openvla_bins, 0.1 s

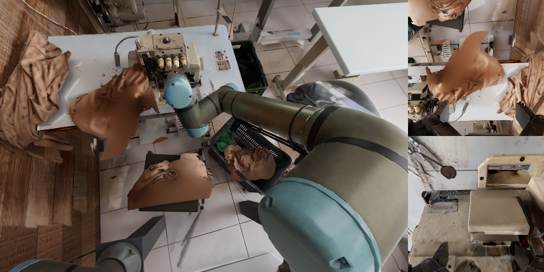R -120 -264 683, -18 -50 85, -98 14 -12, 88. L -386 -13 254, -14 -20 97, -99 12 -12, 88. Camera 702, 8 -30 -95

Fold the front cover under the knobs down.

126 131 133 121 129 127 255 128 128 128 128 128 128 255
